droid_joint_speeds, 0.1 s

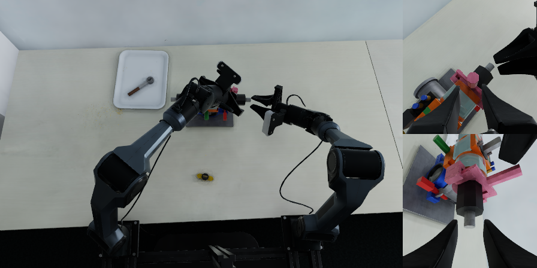R joints -2 108 -51 -79 -58 -20, 407 -159 148, 54 77 -33, 55 -3 83, 28. L joints -42 113 -99 -6 38 10, 411 -71 208, 47 -51 -72, -73 -68 1, 29. Camera -5 42 993, 34 -2 -94, -3 -100 1

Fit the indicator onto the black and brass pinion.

[-0.09, -0.04, 0.04, -0.08, -0.06, 0.01, 0.71, 0.00, -0.08, 0.06, -0.01, 0.01, 0.01, 0.71]
